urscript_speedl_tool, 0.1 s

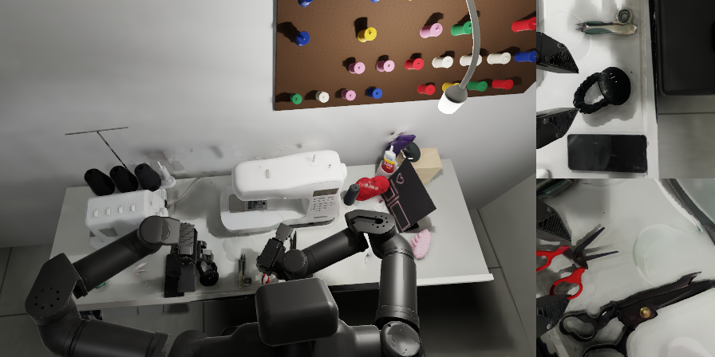R 10 1258 247, 0 100 0, 90 0 -44, 62. L -233 1145 261, 0 100 0, -100 0 -4, 42. Camera 1293, 0 89 45, 100 1 0

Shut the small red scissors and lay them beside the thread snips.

speedl(in_tool([-0.014, -0.009, -0.005, 0.00, 0.00, 0.06]), a=5) # right
rq_move(205) # right
speedl(in_tool([0.000, 0.000, 0.000, 0.00, 0.00, 0.00]), a=5) # left
rq_move(154) # left
